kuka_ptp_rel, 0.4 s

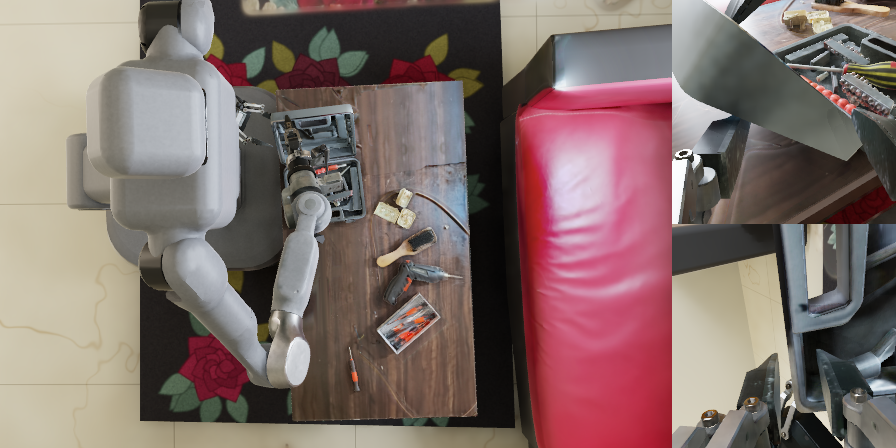R joints -26 48 -61 106 121 -25 12, 154 115 170, -24 79 -57, 4 -57 -82, 25. L joints 62 -45 79 -92 -3 -30 -77, 114 91 110, 85 -38 -36, -44 -89 -9, 60. Camera 327 -140 1992, -3 0 -100, 100 -1 -3

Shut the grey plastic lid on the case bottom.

R: PTP_REL {A1 5.34, A2 -8.40, A3 -0.99, A4 5.18, A5 3.44, A6 -3.41, A7 -0.30}
R: GRIP(26.3)
L: PTP_REL {A1 3.88, A2 0.73, A3 -5.41, A4 0.03, A5 1.16, A6 0.01, A7 2.97}
L: GRIP(59.6)
